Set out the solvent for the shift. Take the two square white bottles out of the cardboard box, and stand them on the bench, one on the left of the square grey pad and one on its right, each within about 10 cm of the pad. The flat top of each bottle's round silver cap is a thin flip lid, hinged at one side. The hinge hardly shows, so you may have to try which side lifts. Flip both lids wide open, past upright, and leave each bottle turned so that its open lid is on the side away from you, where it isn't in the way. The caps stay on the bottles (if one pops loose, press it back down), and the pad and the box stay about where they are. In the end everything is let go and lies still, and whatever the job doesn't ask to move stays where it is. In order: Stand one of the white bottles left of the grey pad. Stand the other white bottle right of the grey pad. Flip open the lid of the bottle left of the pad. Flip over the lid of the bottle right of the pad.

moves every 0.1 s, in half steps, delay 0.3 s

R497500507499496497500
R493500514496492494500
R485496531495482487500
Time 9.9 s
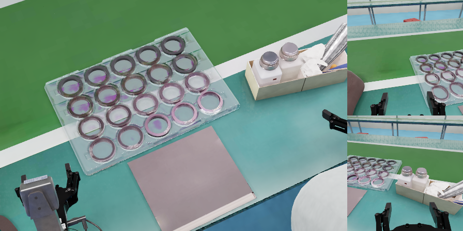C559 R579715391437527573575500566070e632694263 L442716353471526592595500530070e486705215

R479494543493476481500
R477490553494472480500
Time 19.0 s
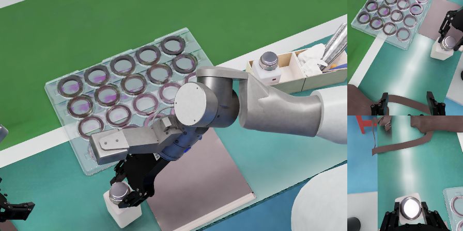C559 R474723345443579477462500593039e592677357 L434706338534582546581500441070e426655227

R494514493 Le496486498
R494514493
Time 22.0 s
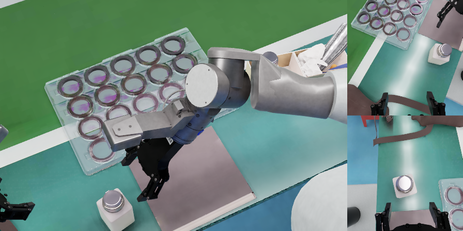C559 R483719351448582476458500591069e597669362 L434706338534582546581500441070e425654226

R545488555507494494500
R545488555507494494500 Le498488499
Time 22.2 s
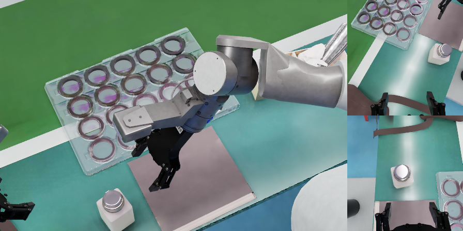C559 R487719356451584476455499589069e600666363 L434706338534582546581500441070e425654226

R545488555507494494500 Le498488499
R543486554507494494500
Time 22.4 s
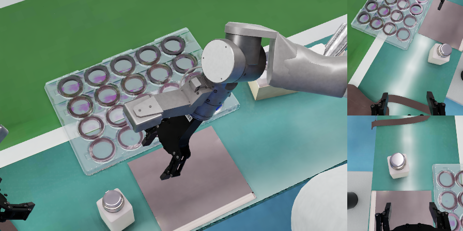C559 R492718361453585477453499588069e603663365 L434706338534582546581500441070e425653226

R543486554507492494500 L506500501497502501500
R543486554509492495500 L510502502
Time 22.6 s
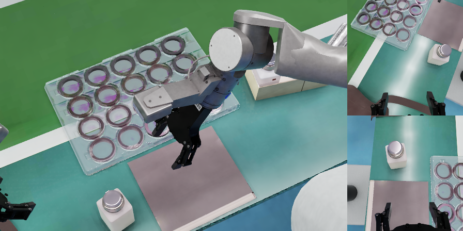C559 R497718367456587477451498587069e605660365 L434706338534582546581500441070e425653226

R544488556509494495500 L522506504492506503500
R545488555507494494500 L531510506488508506500
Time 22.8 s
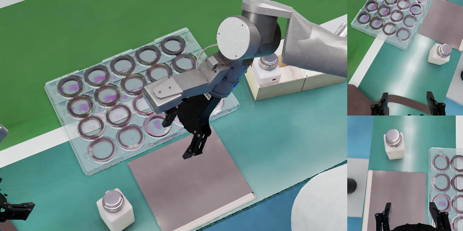C559 R502717371459588478449498586069e607657366 L434706338534582546581500441070e425652227

R545488555507494494500 L545508513486510507500
R543486554507494494500 L549510512483510507500
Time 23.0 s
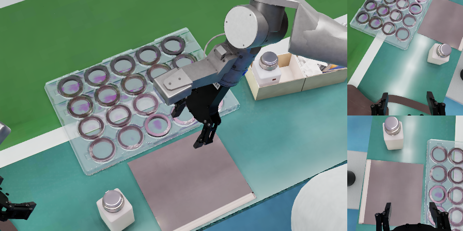C559 R507717377462590479446497584069e609655366 L434706338533583544580499440070e425653228

R543488554507492494500e509458504 L556510513483512507500
R543490554507492494500e506456505 L554512512483514507500e492490563
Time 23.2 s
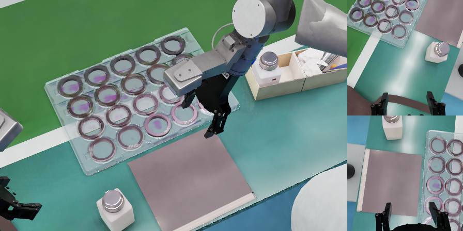C559 R512716382464591480444497583069e611653366 L437708338532586539579498438070e424655231

R546494557511492492500 L554512512480514508500e493480565
R545498555511490490500 L548510512480512510500
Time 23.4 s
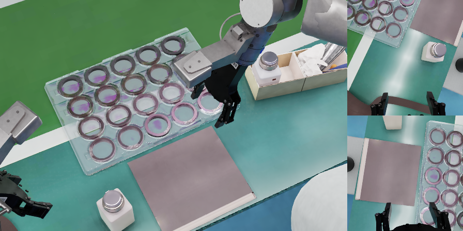C559 R517716387467592480442497581069e612650366 L442709339531590532577497436070e424656237

R543502549510488489500 L549510514482512509500
R542502551510488487500e489466504 L549512512482512509500
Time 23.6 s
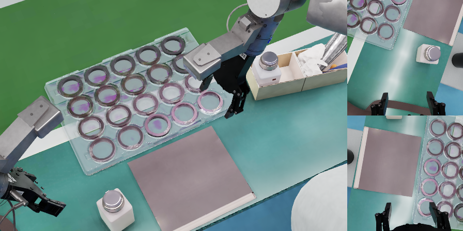C559 R522716392470594482440496580069e613646367 L447711340530592525574494433070e423656243

R540504550512486488500e487462505 L548514512480512508500e503460572
R541500553512486488500 L544512510482512509500
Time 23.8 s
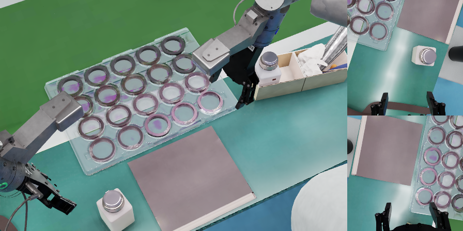C559 R527716398475596484436496577069e613644367 L451712341527595517572492431070e423654250

R541502553512486488500 L537514511483510512500
R540504550512486488500 L540516510482510509500
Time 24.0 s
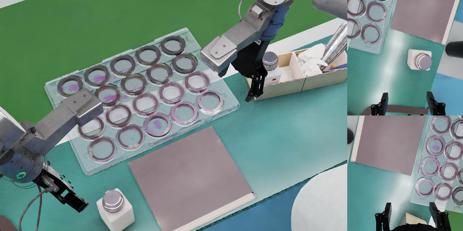C559 R532718402480597486433497574069e612642367 L457714342525596509569489428070e423652257

R538504547510488489500e486474502 L535516510483510507500
R532502540509490491500e484470501 L527514508485508508500
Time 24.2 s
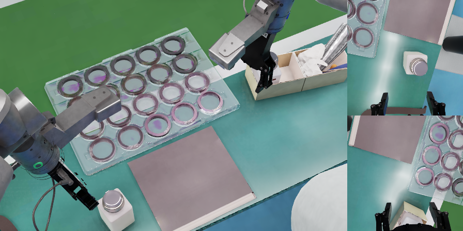C559 R537718408485598490429497571069e611639368 L461715343522598503567487427070e424648264

R524496534508492493500 L520512505490506506500
R517498526507492494500 L516510503493504506500
